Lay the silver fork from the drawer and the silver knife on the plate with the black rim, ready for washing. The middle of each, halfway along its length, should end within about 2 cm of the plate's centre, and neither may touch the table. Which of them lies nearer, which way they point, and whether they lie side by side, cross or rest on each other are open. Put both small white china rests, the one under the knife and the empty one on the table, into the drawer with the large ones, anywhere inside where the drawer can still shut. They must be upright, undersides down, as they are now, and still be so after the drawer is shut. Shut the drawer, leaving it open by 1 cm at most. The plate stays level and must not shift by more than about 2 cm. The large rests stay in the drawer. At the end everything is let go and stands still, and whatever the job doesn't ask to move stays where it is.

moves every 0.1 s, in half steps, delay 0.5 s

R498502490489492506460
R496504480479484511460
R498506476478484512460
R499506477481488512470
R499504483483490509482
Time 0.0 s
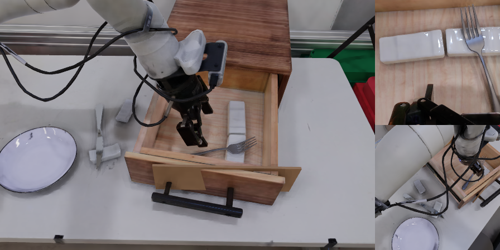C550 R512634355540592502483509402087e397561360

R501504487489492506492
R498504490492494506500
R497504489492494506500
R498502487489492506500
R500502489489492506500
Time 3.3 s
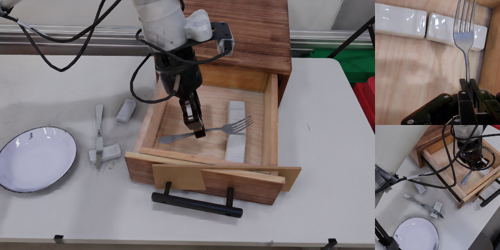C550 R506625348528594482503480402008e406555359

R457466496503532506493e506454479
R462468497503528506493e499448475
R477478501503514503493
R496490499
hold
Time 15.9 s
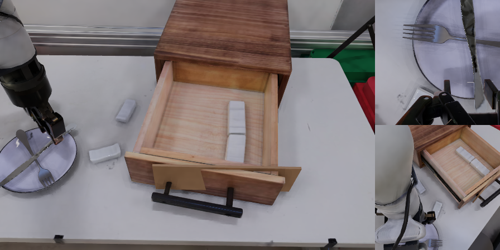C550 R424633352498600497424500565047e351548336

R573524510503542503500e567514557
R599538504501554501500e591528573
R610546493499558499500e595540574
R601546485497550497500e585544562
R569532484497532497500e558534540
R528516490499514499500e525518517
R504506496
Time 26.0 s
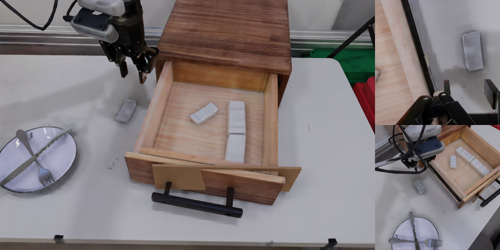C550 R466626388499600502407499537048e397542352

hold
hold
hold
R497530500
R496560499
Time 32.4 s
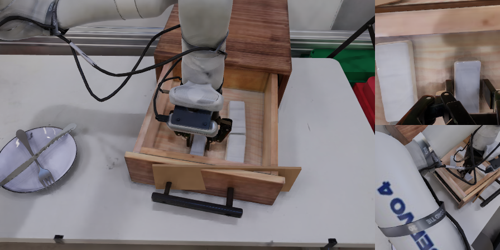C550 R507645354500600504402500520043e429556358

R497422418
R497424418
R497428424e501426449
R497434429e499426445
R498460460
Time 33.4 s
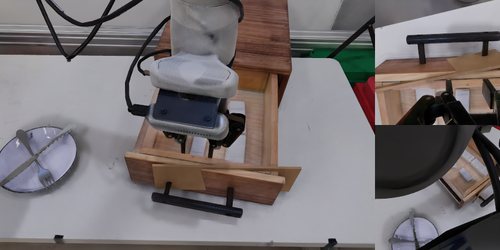C550 R505608323501600504402500520043e430527341

R499542477500500503500e519528518
R499560469499500504500e531544526
R498574458497500506500e537556531
R497580451e538564532
R496578445496502502500e538568532
R498572443496502499500e535570530
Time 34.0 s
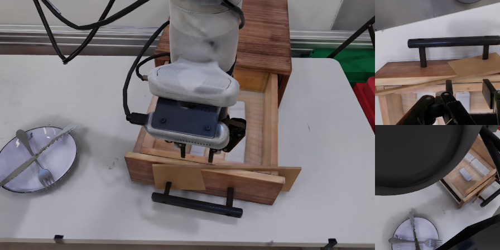C550 R504609321500600504402500519043e431527341

R498566446494500497500e531566526
R497556451494500497500e528558520
R497540462e522546515
R499524475e514528508
R500510489e506514503
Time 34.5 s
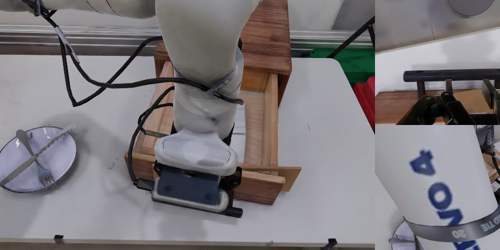C550 R503627310498600503402498518043e439541348

R500502497
hold
hold
hold
R500510511
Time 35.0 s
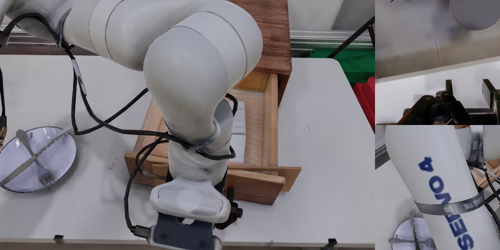C550 R503638301500600500402499517043e445552352

R501520523
R500524527
R498522526e476508511
R500512527e473500508
R501502531
R502498542
R501500552
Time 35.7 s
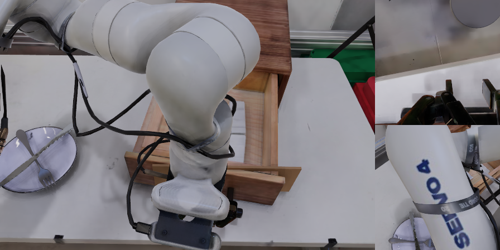C550 R503640304500600501402499518043e444554353

R500500568
R499500575e457500512
R499500548e468490506
R499498551
R503498562
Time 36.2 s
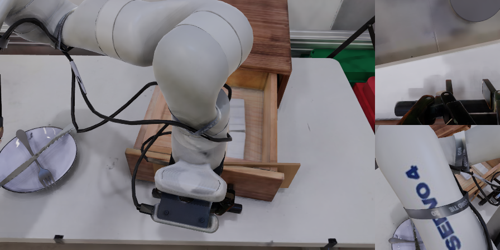C550 R503642311499600500402499519043e440556355

R499500551
R499500554
R501500561e475496504
R499500548e477490501
R499498554
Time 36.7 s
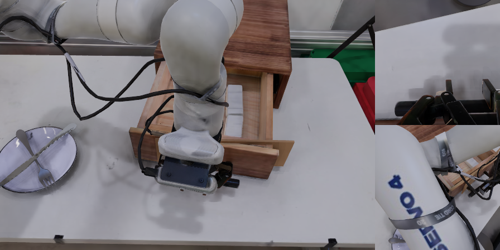C550 R504642325499600500402499519043e434556357

R500498562
R499500551
R499500554
R501500561e487494499
R499500548e487488499
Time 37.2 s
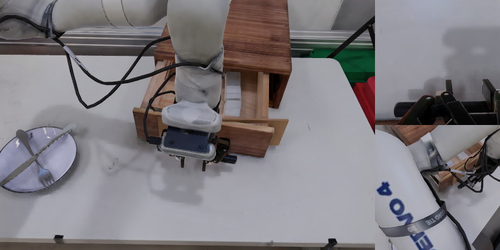C550 R504642339499600500402499518043e429557358

R498498552
R501498561
R501500550
R499500551
R501500561
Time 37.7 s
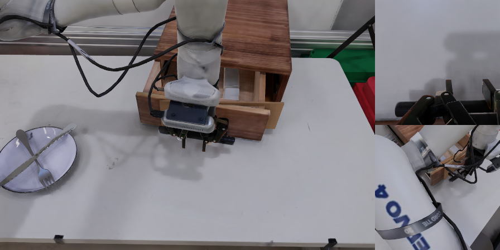C550 R504643353499600500402499518043e428558359

R501502547e500492497
R499502543e501490496
R500498541
R502496542
R501498528
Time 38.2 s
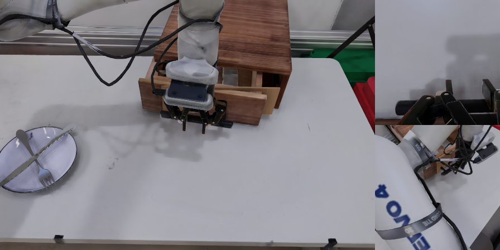C550 R504642365500600500402500518043e427558359

R501500520
R501502520
R501502523
R501500520e501490496
R501500514e501488496
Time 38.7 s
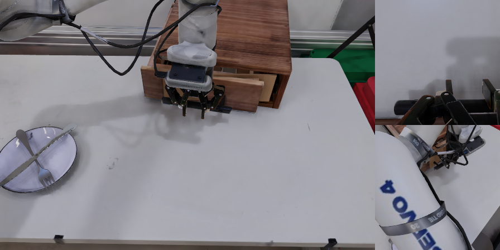C550 R504642376500600500402500518043e429558358

R500498511
R500498511
R502498513
R502498513
R500500511
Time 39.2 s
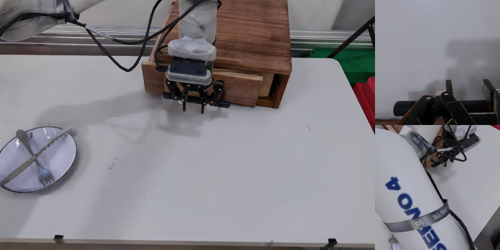C550 R504643381499600500402499518043e430558358

R500500508
R500500508
R500500508
R500500508
R500500508
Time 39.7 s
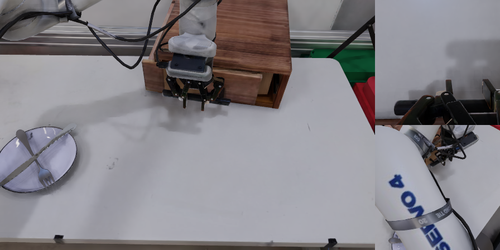C550 R504642383499600500402499518043e431557358

R500500508
R500500508
R500500508
R500488492501500499540
R500478476501500499540
R498452460499500499532
R498432455499500499513
R500420465
R500418473e502438472
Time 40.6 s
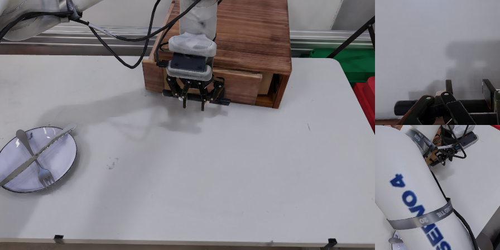C550 R504642382499600500402499518049e431556358

R502432483e504442472
R501444490
R501470496
R501490499
hold
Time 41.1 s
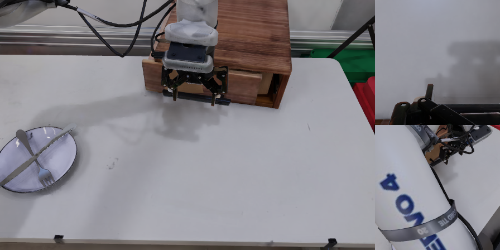C550 R504629373500600499402500518086e430549355

hold
hold
hold
hold
hold
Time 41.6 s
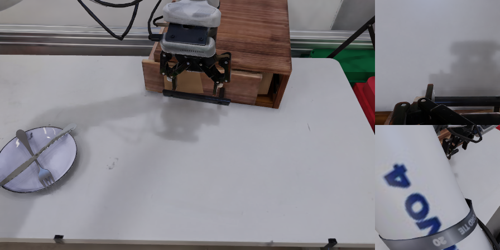C550 R504620371500600500402500518086e431542351

hold
hold
hold
hold
hold
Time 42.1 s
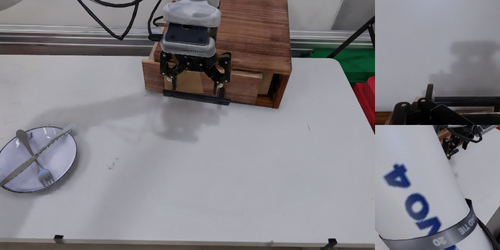C550 R504620371500600499402500518086e431542351

hold
hold
hold
hold
hold
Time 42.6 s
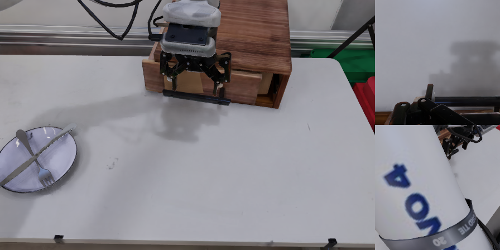C550 R504620371500600499402500518086e431542351

done
